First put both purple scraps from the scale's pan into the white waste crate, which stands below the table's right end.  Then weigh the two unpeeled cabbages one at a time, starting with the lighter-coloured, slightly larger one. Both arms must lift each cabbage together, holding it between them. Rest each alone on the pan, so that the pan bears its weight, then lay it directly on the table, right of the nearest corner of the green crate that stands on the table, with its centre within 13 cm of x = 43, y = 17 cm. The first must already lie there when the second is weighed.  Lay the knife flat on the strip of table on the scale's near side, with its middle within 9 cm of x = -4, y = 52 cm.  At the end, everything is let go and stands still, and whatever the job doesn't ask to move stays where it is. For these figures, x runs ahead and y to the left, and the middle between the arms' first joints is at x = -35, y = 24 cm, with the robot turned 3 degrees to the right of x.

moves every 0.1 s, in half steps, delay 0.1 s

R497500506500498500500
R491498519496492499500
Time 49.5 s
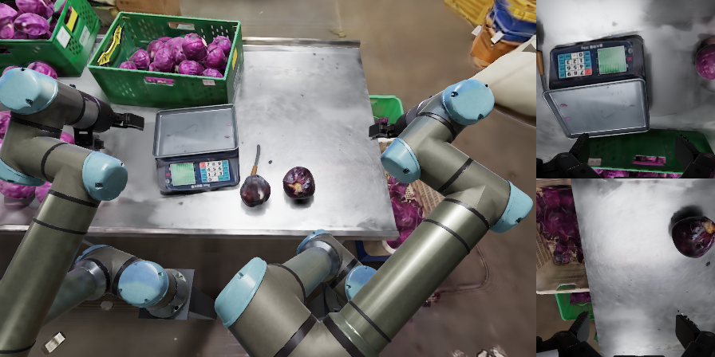C561 R586658373500589545400497505088 L405653379503588548400501504088

R482498540494482501500
R469496564490474501500
R451504588486466500500
R428512611482458497500
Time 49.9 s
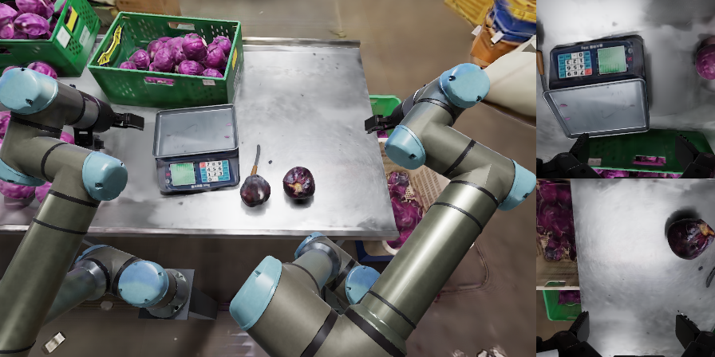C561 R582658381494591541400497493088 L405653379503588548400501504088

R405526630480452495500
R373542642481448493500
R338562647481446491500
R302582642481442489500
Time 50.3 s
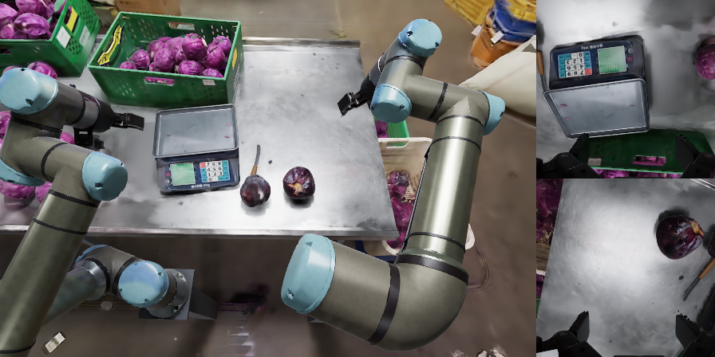C561 R563664404487596526407497464088 L405653379503588548400501504088

R270600627482442487500
R245616603482442485500
R229630573484444484500
R325586538491464489500
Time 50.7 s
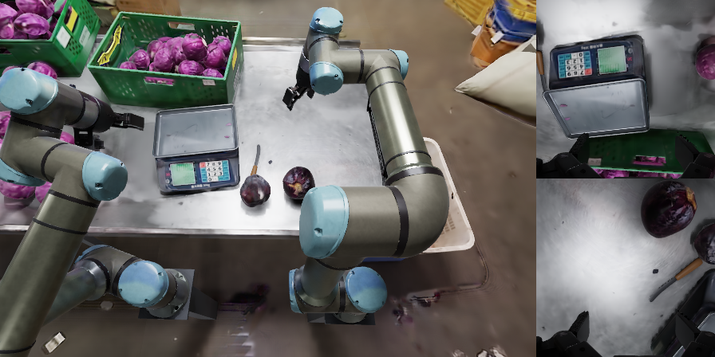C561 R522682426489599510425498433088 L405653379503588548400501504088

R326590516493466489500
R318596503493466489500
R259630488492456487500
R304612474494466487500
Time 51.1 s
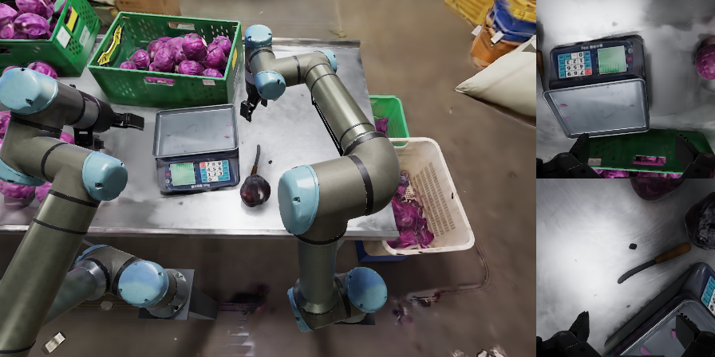C561 R486701429495600503444499417088 L405653379503588548400501504088

R349588469495474491500
R406554479499484494500
R459524490500492498500
R490506499
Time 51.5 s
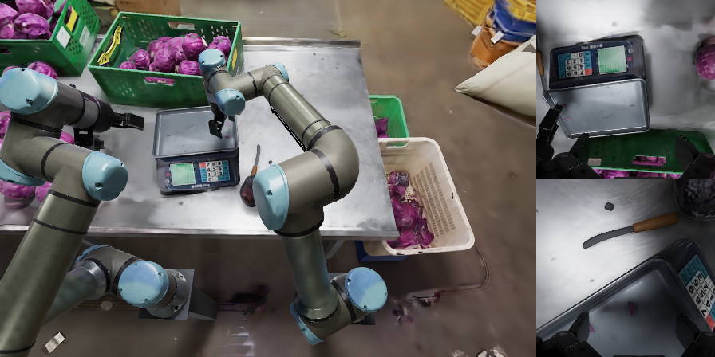C561 R461715424500600500457500410088 L405653379503588548400501504088

hold
hold
hold
R500510500500494500460
R502518500500486500460
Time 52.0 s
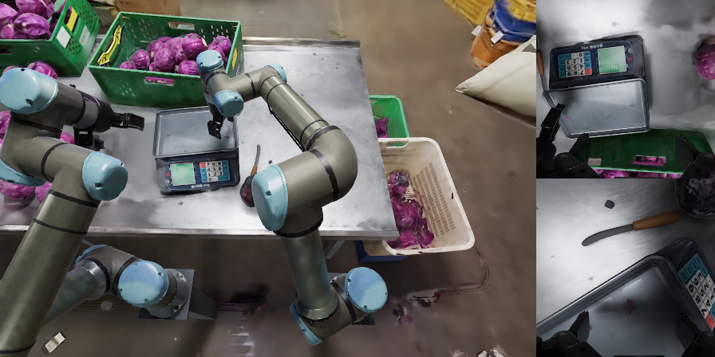C561 R461716424500600500457500410087 L405653379503588548400501504088

R502526500498484500460
R504528501498486500468
R502528500500494500484
R502526500500496500490
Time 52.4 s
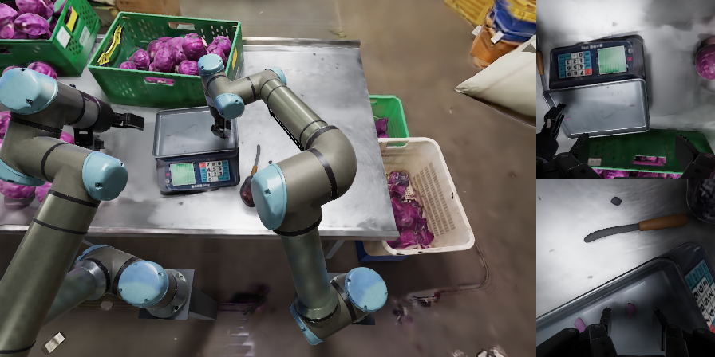C561 R461720424500600500465500406041 L405653379503588548400501504088

R500522500
R500516500
R500512500
R500510498
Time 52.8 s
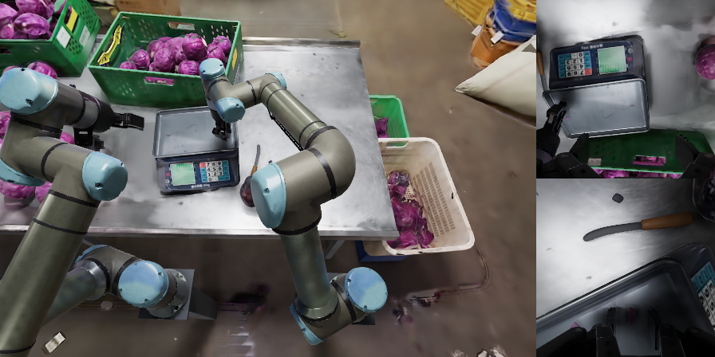C561 R461723424500600500466500406036 L405653379503588548400501504088

R500508498
R500506500
R500504500500500500493
R500504500500500500493
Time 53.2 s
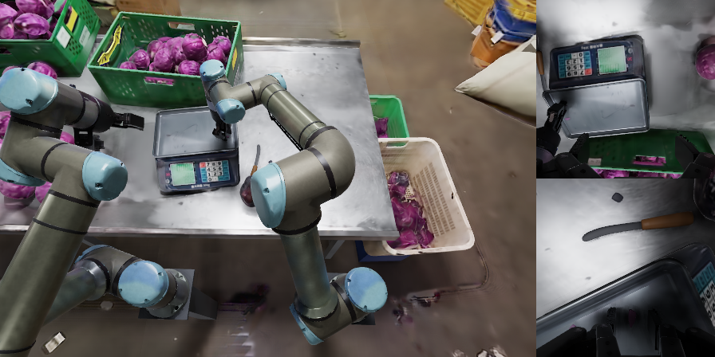C561 R461724424500600500466500406035 L405653379503588548400501504088

R500502500500500500490
hold
R500500500500500500471
R500500500500500500475
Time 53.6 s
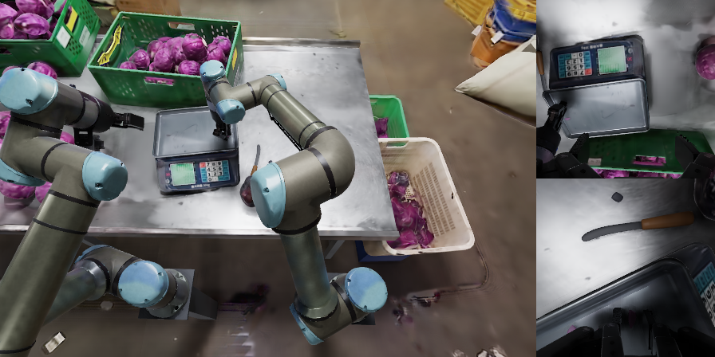C561 R461724424500600500466500406024 L405653379503588548400501504088

R500500500500500500476
R500500500500500500494
hold
hold
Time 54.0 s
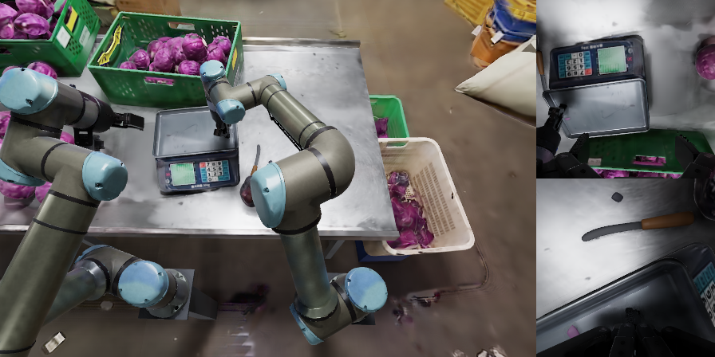C561 R461724424500600500466500406000 L405653379503588548400501504088

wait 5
R500488500
R500476500
R500466500
R500464500
R500464500
R500464500
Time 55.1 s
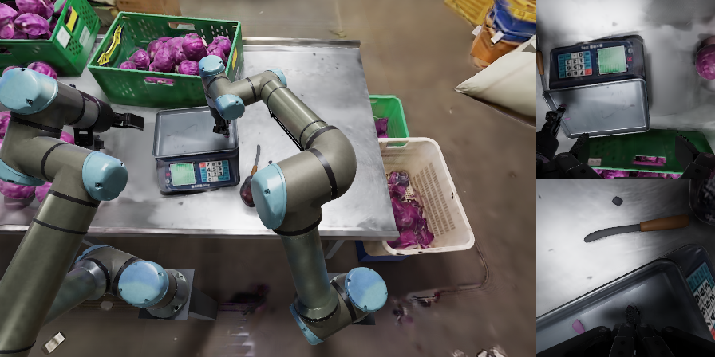C561 R461719424500600500466500406000 L405653379503588548400501504088

R500476502
R500488500
R500496500
hold
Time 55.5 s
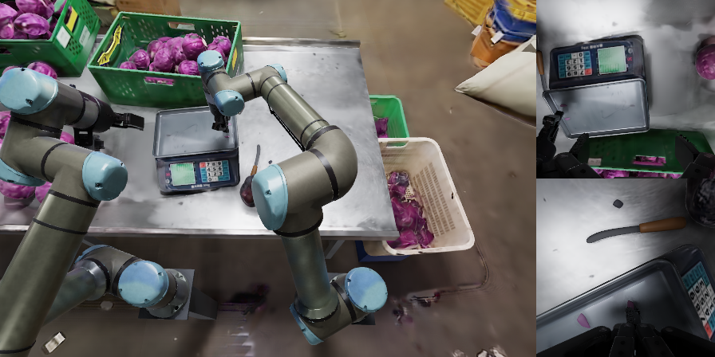C561 R461716424500600500466500406000 L405653379503588548400501504088

hold
R500496500500500500540
R500494500500500500540
R500492500500500500538
R500490500500500500524
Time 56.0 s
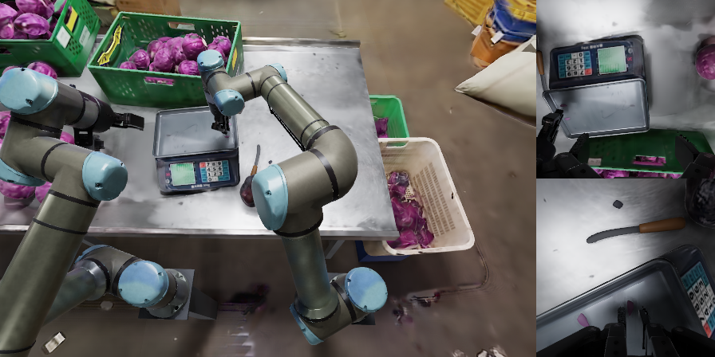C561 R461716424500600500466500406022 L405653379503588548400501504088

R500490500500500500511
R500490502
R500492502
R500494502
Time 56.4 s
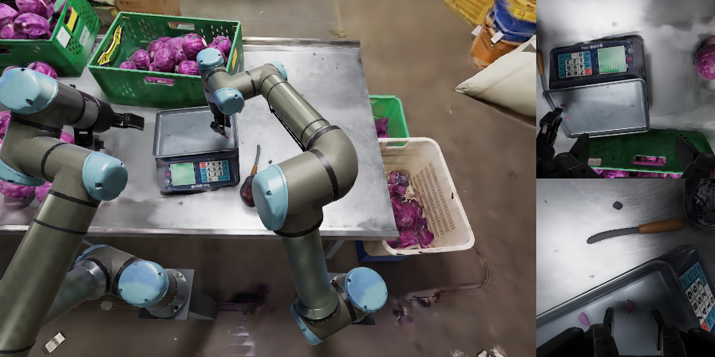C561 R461714424500600500466500406040 L405653379503588548400501504088

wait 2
R500508500
R500518500502498500500
R500526500
R500528500500496500500
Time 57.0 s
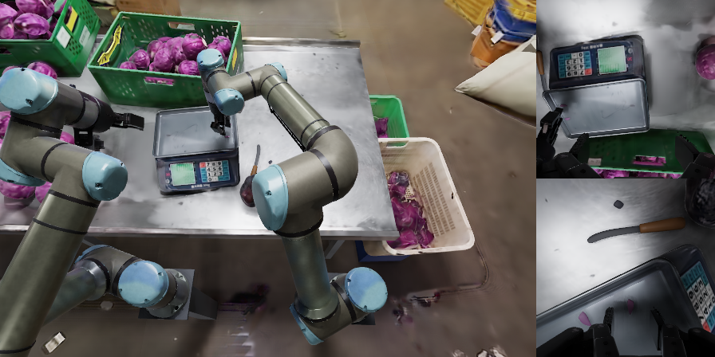C561 R461715424500600500467500406040 L405653379503588548400501504088

R500526500
R500530498
R500530498
R500530498
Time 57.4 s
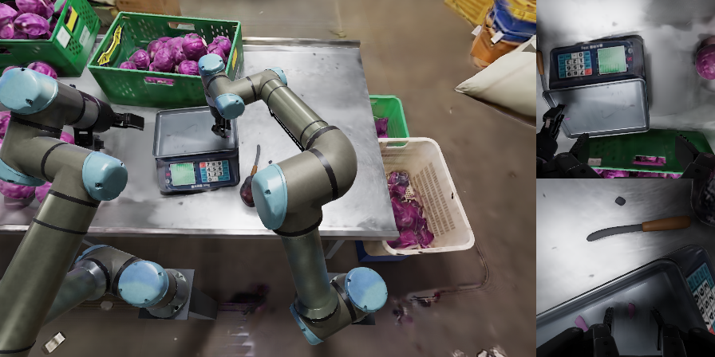C561 R461719424500600500468500405040 L405653379503588548400501504088

R500526500
R500520498
R500516500
R500514498
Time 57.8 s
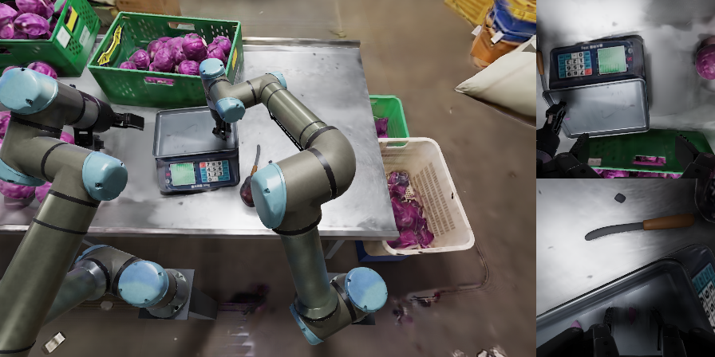C561 R461723424500600500468500405040 L405653379503588548400501504088

R500512500500500500492
R500510498500500500492
R500506498500500500490
R500506498
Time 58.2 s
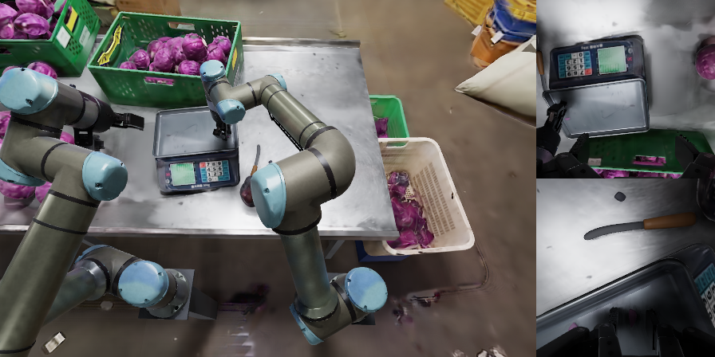C561 R461724424500600501468501405032 L405653379503588548400501504088

R500504500498500500493
hold
R500502500498500500471
R500502500500500500475
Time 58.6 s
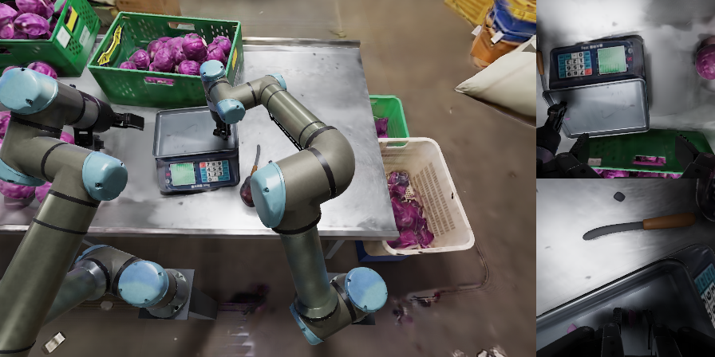C561 R461724424500600500468500405024 L405653379503588548400501504088

R500502500500500500477
R500502500500500500494
hold
hold
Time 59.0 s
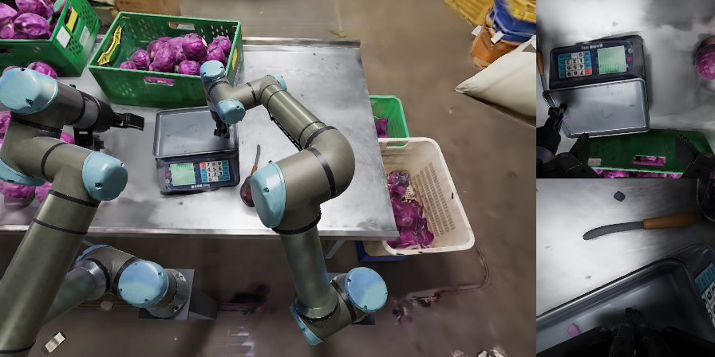C561 R461725424500600500468500405000 L405653379503588548400501504088

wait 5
R500488500
R500476500
R500466500
R500462502
R500462502
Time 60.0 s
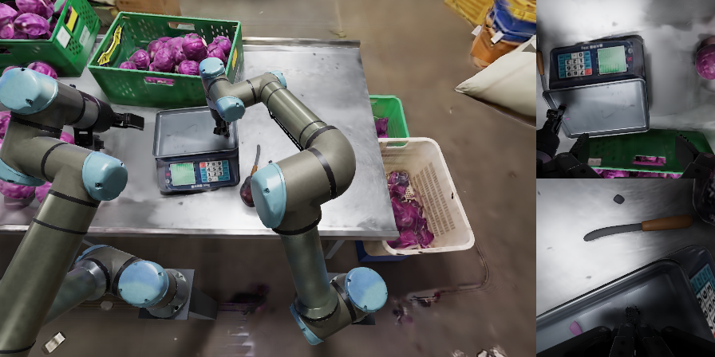C561 R461721424500600499468500405000 L405653379503588548400501504088

R500462502
R500474500
R500484500
R500494500
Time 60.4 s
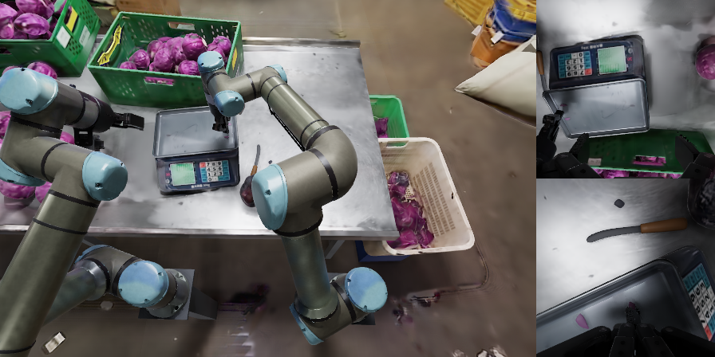C561 R461717424500600499468500405000 L405653379503588548400501504088

R500494500
R500494502
R500494502
R500496502
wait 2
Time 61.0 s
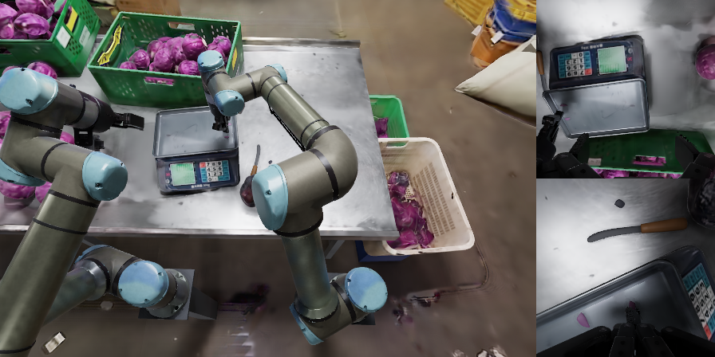C561 R461716424500600500468500405000 L405653379503588548400501504088

R500498500500500500540
R500496500500500500540
R500494500500500500538
R500492500500500500525
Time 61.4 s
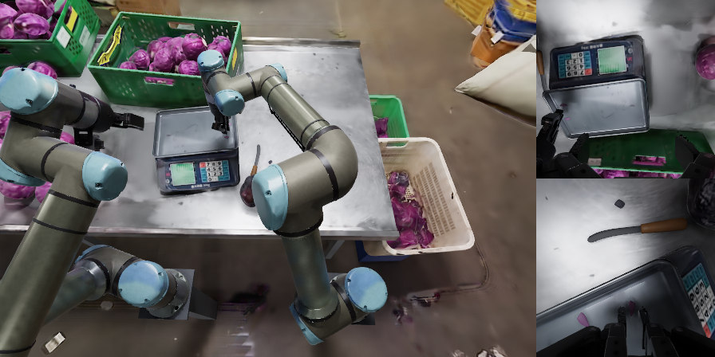C561 R461716424500600500468500405022 L405653379503588548400501504088

R500492500500500500511
R500490500
R500494500
hold
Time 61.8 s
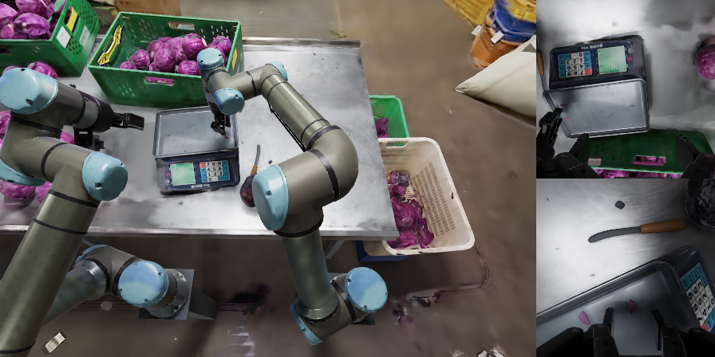C561 R461714424500600500468500405040 L405653379503588548400501504088

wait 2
R498510500
R498518498
R498528498
R499530496
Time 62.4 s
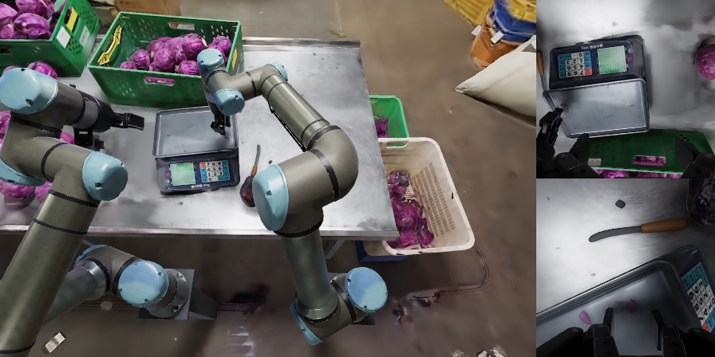C561 R461715424500600500468500405040 L405653379503588548400501504088

R499530496
R499530496
R499532496
R496532497
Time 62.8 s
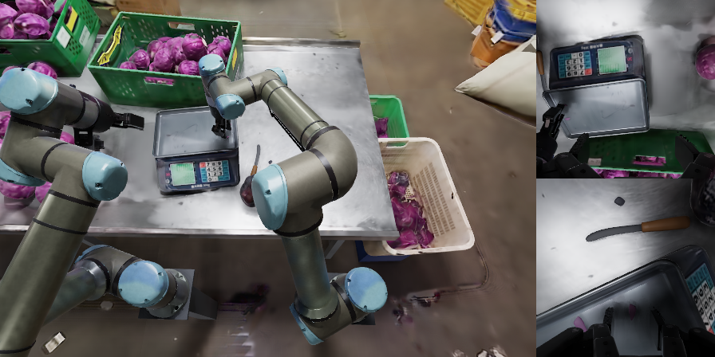C561 R461719424500600500468500405040 L405653379503588548400501504088

R498526498
R498520498
R498516498
R498514498
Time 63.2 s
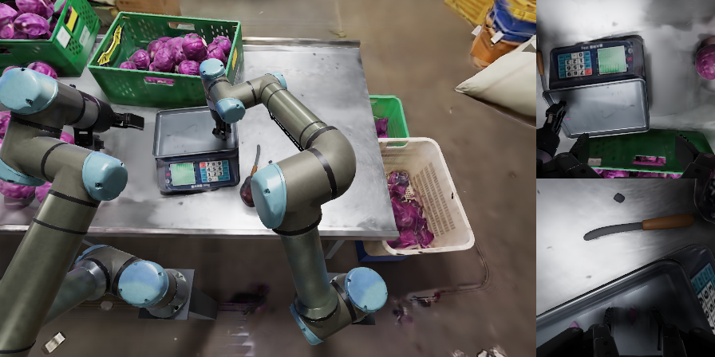C561 R461723424500600500468500405040 L405653379503588548400501504088

R498512498500502500492
R499510496500502500492
R498508498500502500490
R498504498
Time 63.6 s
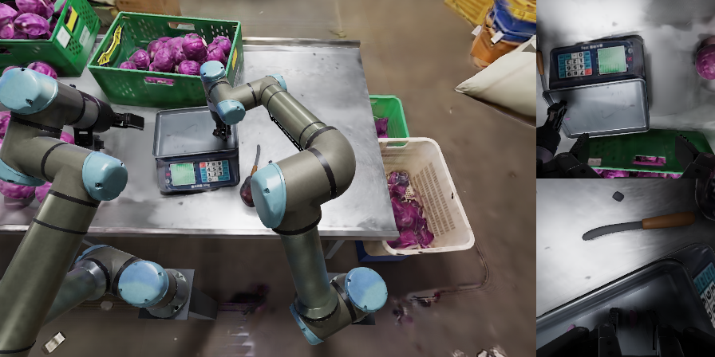C561 R461724424500600500467500405032 L405653379503588548400501504088

R498502498500500500493
hold
R500504498500500500471
R500502500500500500475
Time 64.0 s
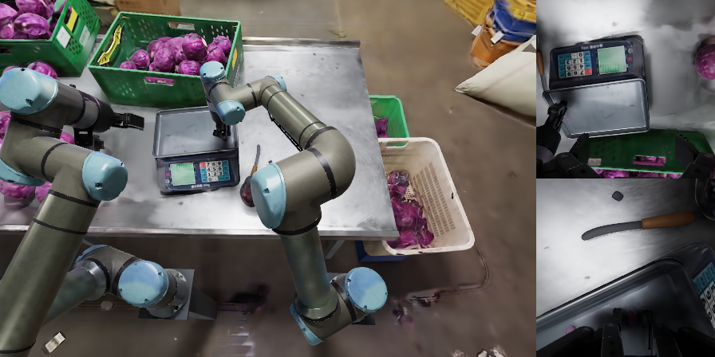C561 R461725424500600500467500406024 L405653379503588548400501504088

R500502500500500500476
R500500500500500500494
R500500500500500500493
R500500500500500500493
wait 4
R500488500
R500476500
R500466500
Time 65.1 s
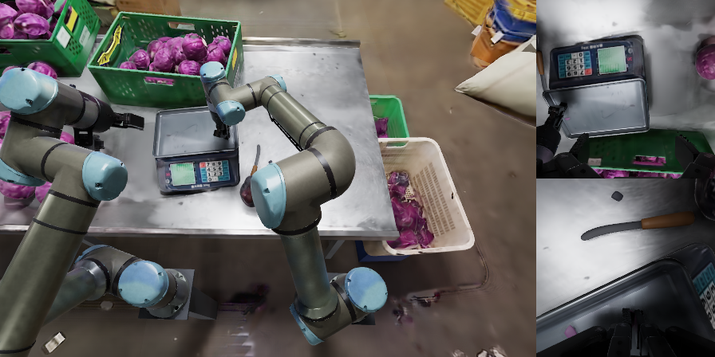C561 R461724424500600500467500406007 L405653379503588548400501504088

R500464500
R500464500
R500464502
R500476502
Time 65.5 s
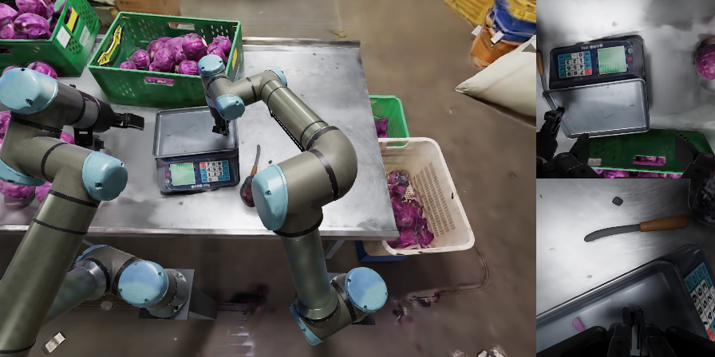C561 R461718424500600500467500406007 L405653379503588548400501504088

R500488500
hold
hold
hold
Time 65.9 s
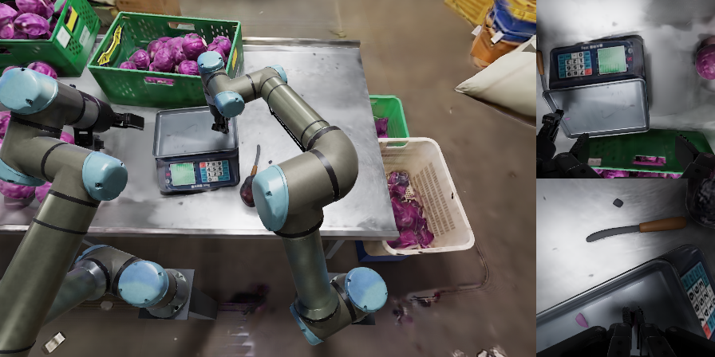C561 R461716424500600500467500406007 L405653379503588548400501504088

hold
R511498508
R548494529500506500493
R603486557500514500493
R664478580498522500493
R713472591498528500493
R760466591500532500493
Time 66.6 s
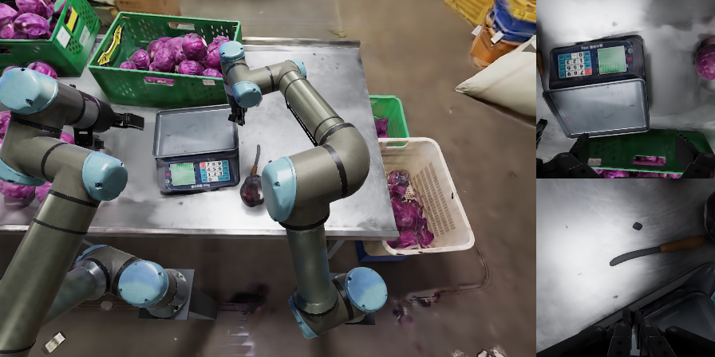C561 R481713434500600500459500409007 L405653379503588548400501504088

R796462578500538500493
R702474545500524500493
R714476528500526500493
R751472513500530500493
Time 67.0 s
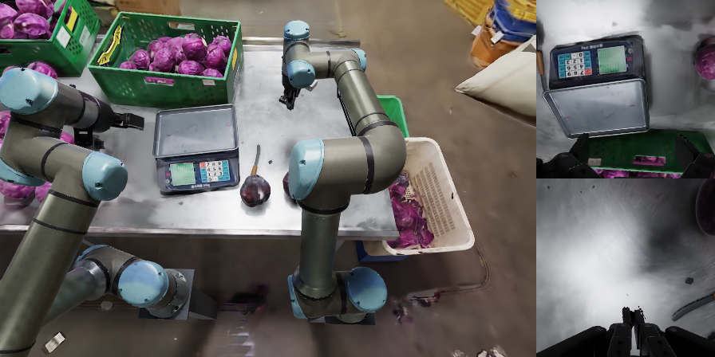C561 R525708446500600500442500419007 L405653379503588548400501504088

R727474512500530500493
R722474489500528500493
R741472467500532500493
R717476468500528500493
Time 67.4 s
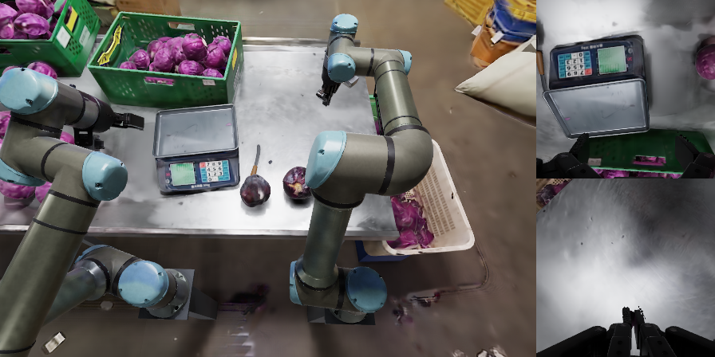C561 R566703447500600500428500430007 L405653379503588548400501504088

R701476452500526500493
R706478432500528500493
R765468400500536500493
R718474398500532500493
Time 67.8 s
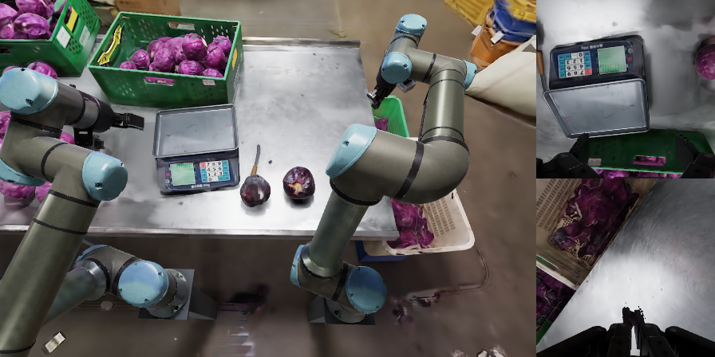C561 R608698437500600500416500446007 L405653379503588548400501504088

R675478406500526500493
R628486423500520500493
R576490450500512500493
R532496476
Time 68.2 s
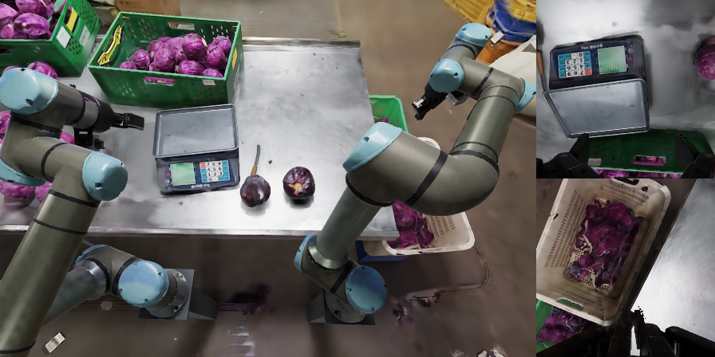C561 R638694421500600501409500459007 L405653379503588548400501504088

R509498493
hold
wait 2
R510514503498502500493
R531548512496502501493
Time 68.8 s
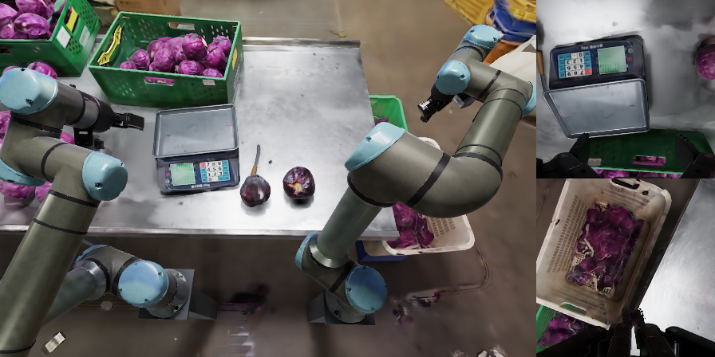C561 R640694419500600500408500461007 L405653379503588548400501504088

R559600523494504501493
R589656527490506501493
R608708523488508500493
R615754512486510502493
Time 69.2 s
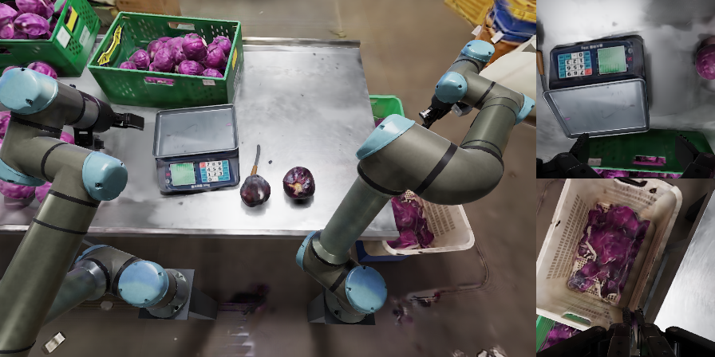C561 R651714423500600496407498463007 L405653379503588548400501504088

R614788496485510504493
R570696490490508503493
R562708476488508502493
R558738460488508502493
